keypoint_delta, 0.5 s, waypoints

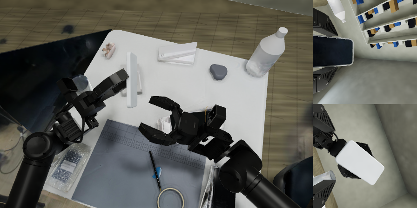R -48 532 261, -92 -23 32, 23 34 91, 108. L -73 460 334, 81 -41 42, -15 -84 -52, 75. Camera 759, 0 89 46, 100 0 0

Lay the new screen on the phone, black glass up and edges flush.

R582544564536702406470613429 L500500500506535522494465478
